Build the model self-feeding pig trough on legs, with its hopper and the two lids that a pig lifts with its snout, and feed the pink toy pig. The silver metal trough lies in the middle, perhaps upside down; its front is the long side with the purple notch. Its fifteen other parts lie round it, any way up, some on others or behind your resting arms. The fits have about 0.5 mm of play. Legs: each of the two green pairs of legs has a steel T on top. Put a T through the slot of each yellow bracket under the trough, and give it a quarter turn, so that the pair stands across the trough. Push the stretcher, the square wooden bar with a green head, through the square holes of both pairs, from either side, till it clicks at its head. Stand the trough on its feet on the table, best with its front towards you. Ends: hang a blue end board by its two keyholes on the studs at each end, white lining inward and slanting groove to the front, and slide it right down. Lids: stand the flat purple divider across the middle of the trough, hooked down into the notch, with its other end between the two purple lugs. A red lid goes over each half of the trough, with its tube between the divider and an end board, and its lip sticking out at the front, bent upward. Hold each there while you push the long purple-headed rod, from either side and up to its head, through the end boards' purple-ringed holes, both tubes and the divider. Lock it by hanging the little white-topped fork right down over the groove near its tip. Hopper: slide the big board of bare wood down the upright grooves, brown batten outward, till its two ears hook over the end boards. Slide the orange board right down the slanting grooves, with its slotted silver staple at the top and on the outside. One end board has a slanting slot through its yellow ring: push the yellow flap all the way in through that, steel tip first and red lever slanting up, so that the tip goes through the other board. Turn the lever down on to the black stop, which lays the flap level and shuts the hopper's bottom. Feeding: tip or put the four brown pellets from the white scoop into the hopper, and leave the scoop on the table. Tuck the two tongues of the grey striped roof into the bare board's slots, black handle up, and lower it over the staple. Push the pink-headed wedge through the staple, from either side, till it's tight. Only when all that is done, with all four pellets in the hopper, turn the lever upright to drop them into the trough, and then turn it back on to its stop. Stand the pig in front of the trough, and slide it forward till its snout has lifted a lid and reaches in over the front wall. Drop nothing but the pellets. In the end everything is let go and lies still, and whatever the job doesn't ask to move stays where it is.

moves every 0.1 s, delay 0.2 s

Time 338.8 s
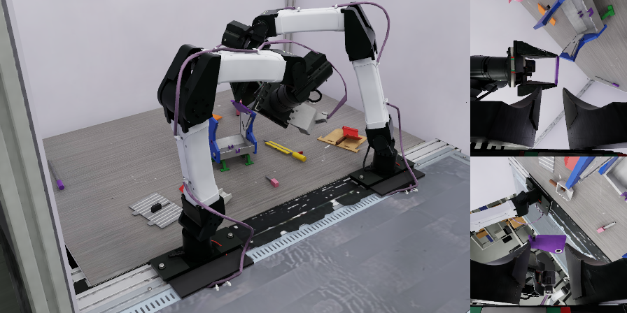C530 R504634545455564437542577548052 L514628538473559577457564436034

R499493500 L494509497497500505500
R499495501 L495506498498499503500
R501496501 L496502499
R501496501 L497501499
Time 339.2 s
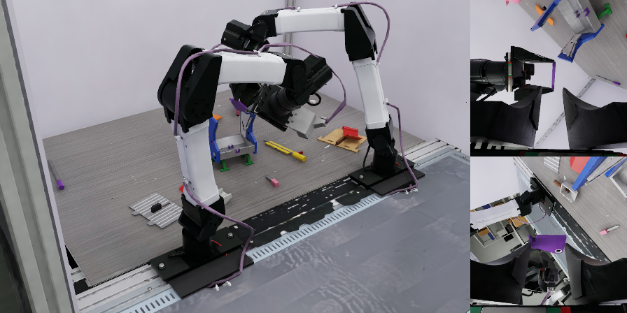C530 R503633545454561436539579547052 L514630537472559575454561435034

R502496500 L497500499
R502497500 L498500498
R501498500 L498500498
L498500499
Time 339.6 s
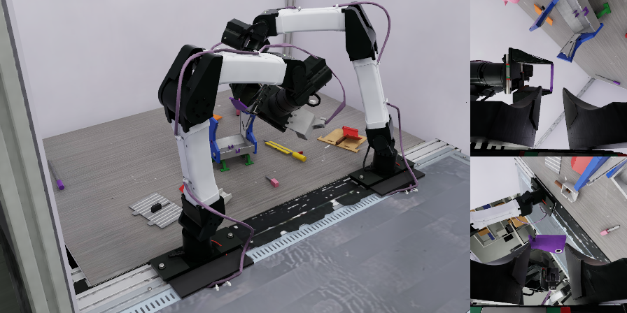C530 R503632544453561436538579548052 L513630537471560575454560435034

R500503500
R500503500
R500503501
R500503501
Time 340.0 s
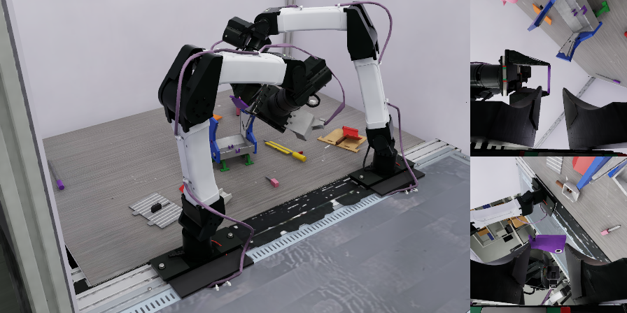C530 R504632544453561436538579548052 L513630537471560575454560434034

R500503501
R500503500
R500502500
R500502500
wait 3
L500501503
L500501506
L500502508
L502503510
L505503511
L506502509
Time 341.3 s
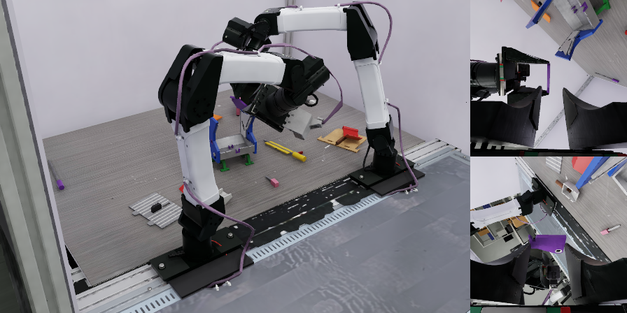C530 R504632544453561436539579547052 L511631538469559574455560433034

L507501506
L507500504
L507500503
L507500503
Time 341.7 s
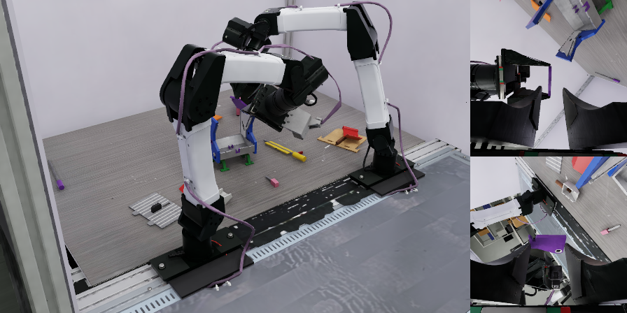C530 R504632544453561436539579547052 L511631539468559574455559433034

L507500503
L506501503
L505501502
L504501501
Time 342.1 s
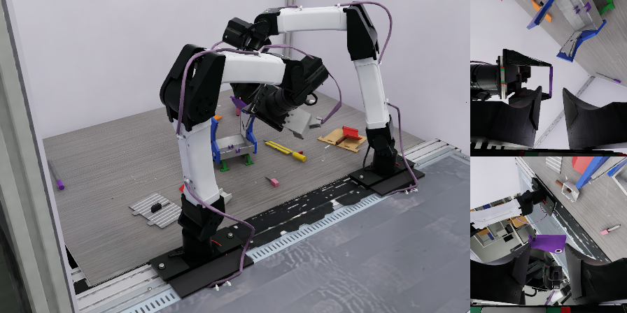C530 R504632544453561436539579547052 L512631540469559575454560434034

L503501500
L502501500
hold
hold
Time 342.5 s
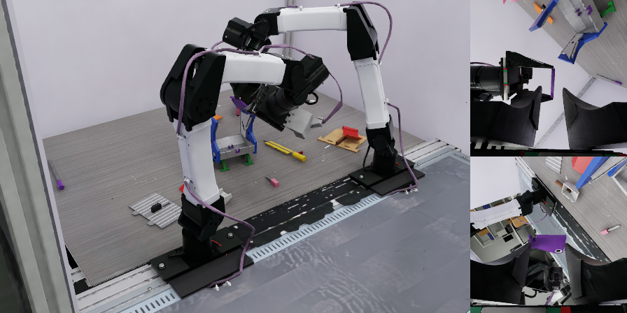C530 R504632544453561436539579548052 L512631540470559575454560434034

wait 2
L499503502
L499505504499500500500
L499508505
L498510506
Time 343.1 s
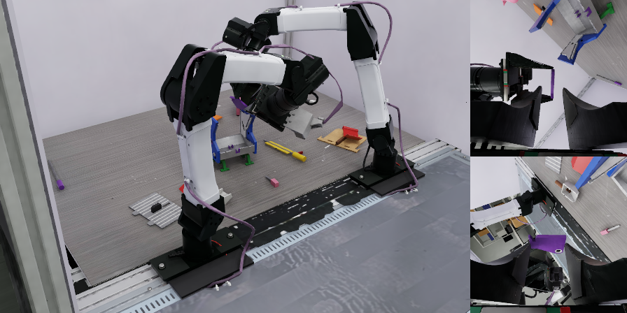C530 R504632544453561436539579548052 L513631541471559575454560435034

L495508506
L494506507
L493503507
L495502505
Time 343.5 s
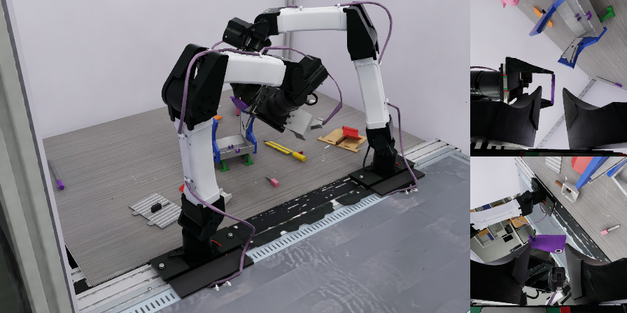C530 R504632544453561436539579548052 L513633542471560574454559434034

L497503502
L498503500
L498503500
L497503500
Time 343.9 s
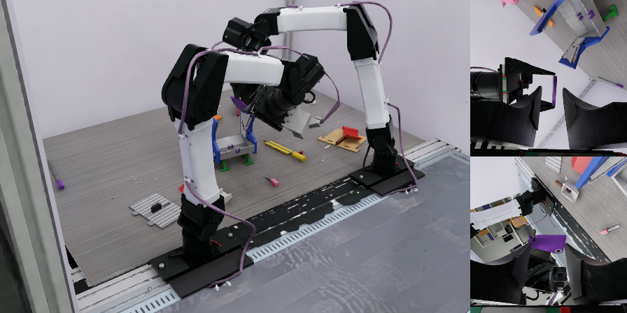C530 R504632544453561436539579548052 L512633544471560575454560434034

L497502500
L498501500
hold
hold
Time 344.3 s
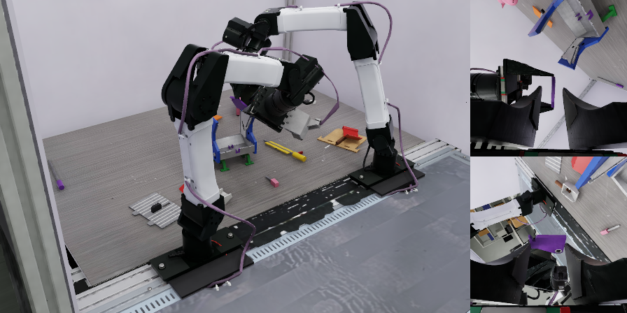C530 R504632544453561436539579548052 L511634544471560574454559434034

hold
L499499500501499500466
L500499500501499500466
L500500500500500500478
L501498501
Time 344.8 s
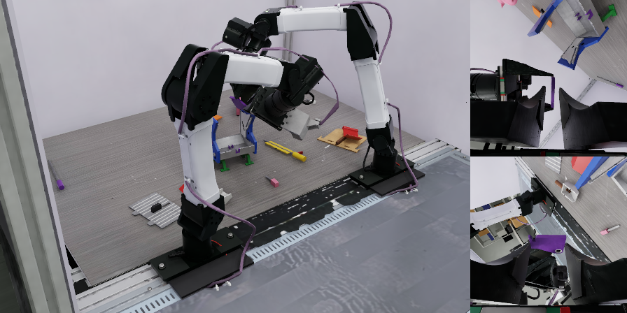C530 R504632545453561437539579548052 L511634543470561574454559433005

L501498501
L501498501
L501498501
L501498501
L500498501
L500498500
L501498501
L500498501
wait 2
R500500500500500500532
R500500500500499500532
R500500500500499500530
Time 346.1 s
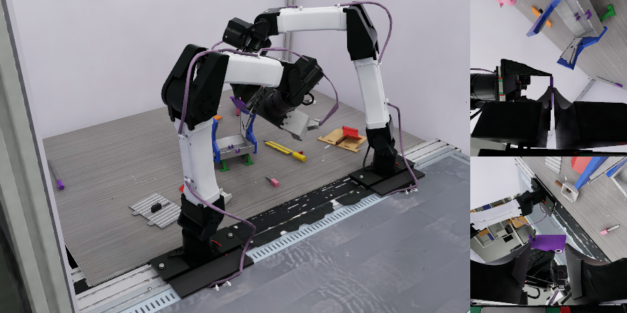C530 R504632545453561437539579548053 L511634544470561574454558433004

hold
R500498500 L498500498
R500496500 L498500498
R500496500 L498500498
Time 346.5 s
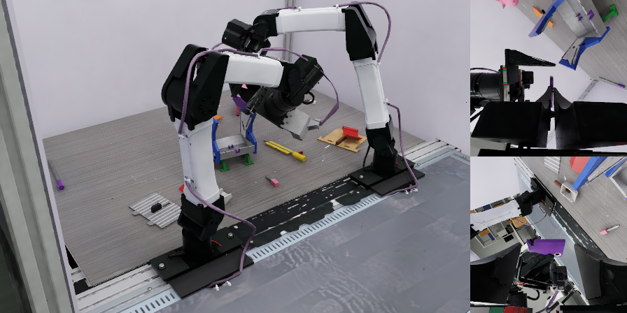C530 R503633545454562436540579547083 L512634544471560574453559434004

R503491504 L498500498
R506487509500500501500 L499500498
R511485512 L499500498
R516485512498500498500 L499500498
R520481516498499498500
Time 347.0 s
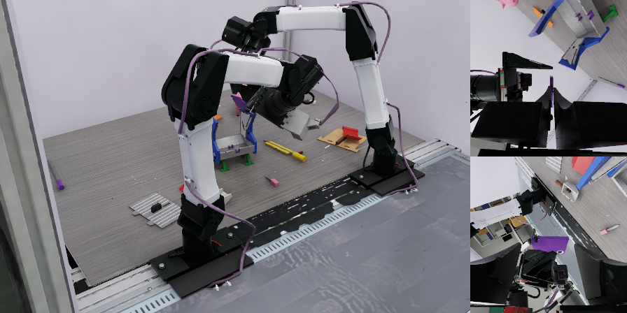C530 R504630546453562437538579549083 L512634544471560574453559434004

R522476517499498499500
R537484519505492507500 L490478473503491490496
R552496520510486514500 L482457447506483480496
R551515531519479524500 L475454443510471467496
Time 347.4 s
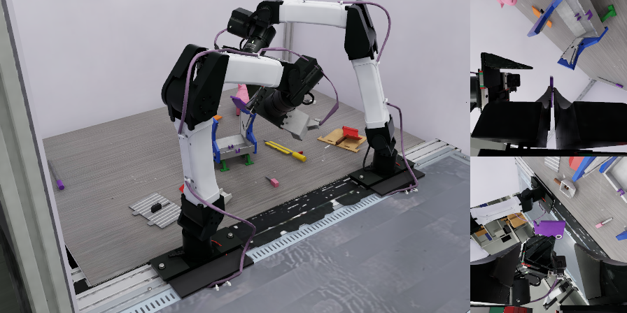C530 R508625552453563438536578551083 L511634543470561573455559433004

R542524541527473534500 L471462449512463458496
R525536548530470539500 L474488468510457456496
R514548551531468538500 L483508481508456457496
R504550548528471533500 L496515492508457456496
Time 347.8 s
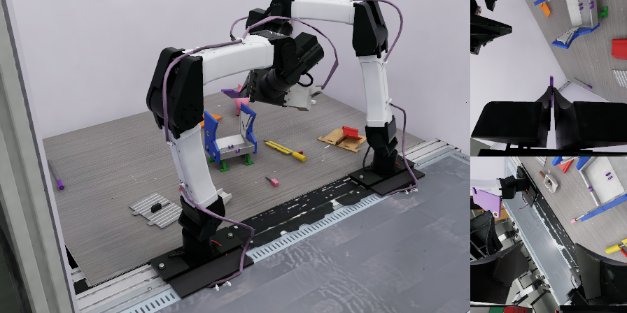C530 R521631564450564442509571570083 L504618529473562574501577436004

R495547544524475529500 L504515499510458454496
R486540530517481520500 L512514510513458451496
R481534517510485513500 L518514519516458449496
R485521507505491508500 L522516530517458449496
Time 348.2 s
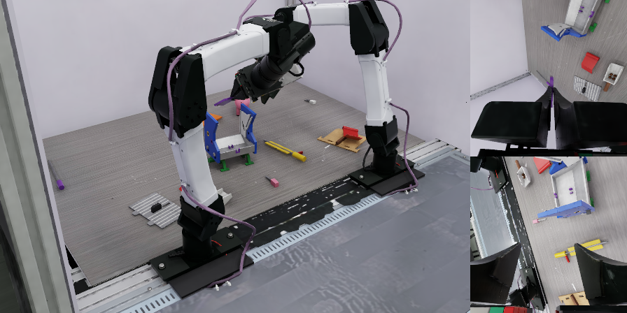C530 R522645577447564445475550583083 L500619528470566569556571457004

R491510503503495506500 L527518540518458448496
R494501500502497505500 L525531550517459451496
R496497498501498504500 L522542556516459454496
R497497497500498503500 L515550563514465459496
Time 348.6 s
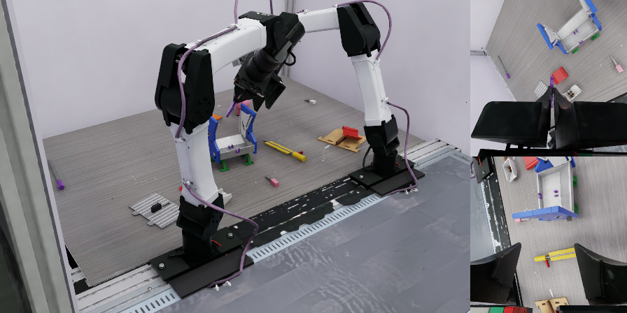C530 R519651580447564444467545583083 L502624535470569566591541499004

R498497496 L510556566513470465496
R498496496 L504558563511478473496
R498496497 L502555560511484479496
R499497497 L499550547508492487496
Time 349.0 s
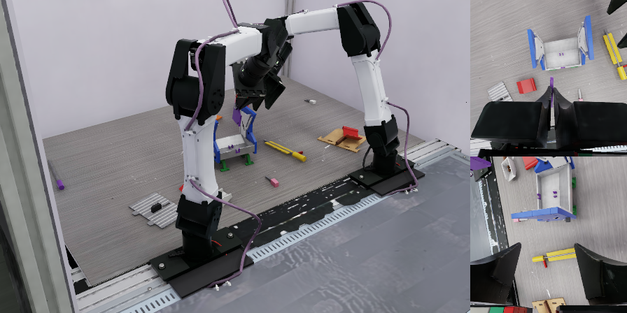C530 R519651580447564444465544583083 L500639551468571562593510536004

R499497498 L496546537505497493496
R499497498 L498539523502501496496
R500497499 L501535513500502498496
R500498499 L504526507500503498496
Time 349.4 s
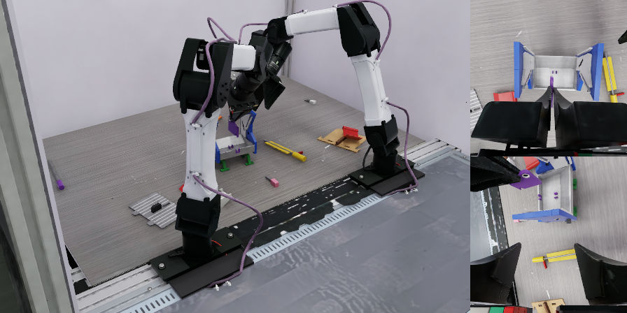C530 R518651580447563443465544582083 L497653561468572562589501546004

L505518505500503499496
L505513505500503499496
L504511505500503499496
L504512503499503500496
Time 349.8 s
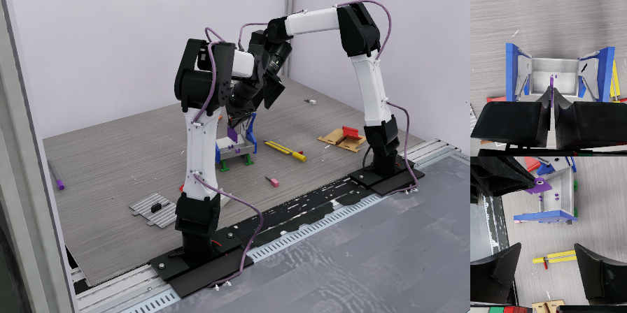C530 R518650580446562443464544582083 L497656562468572562589500546005

L504512503499503500496
L503512502498503500496
L502508501
L502503500
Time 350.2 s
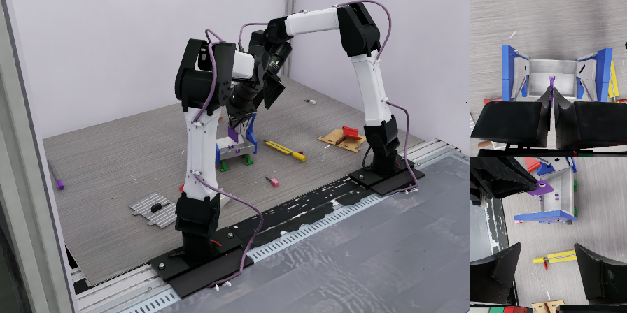C530 R518650580446562443464544582083 L497658562469572562589500545005

hold
hold
hold
hold
